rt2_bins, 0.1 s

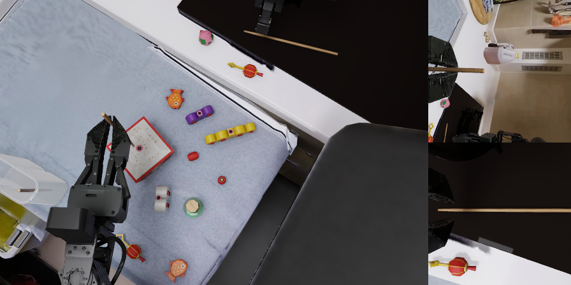R 338 -432 123, 1 0 -100, -30 95 0, 23. L 418 -24 313, 51 -84 -17, -86 -52 -1, 5. Camera 176 27 926, 12 -19 -97, -84 -55 0

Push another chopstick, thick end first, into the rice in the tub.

0 129 128 128 128 127 128 194 124 142 132 127 126 135 255
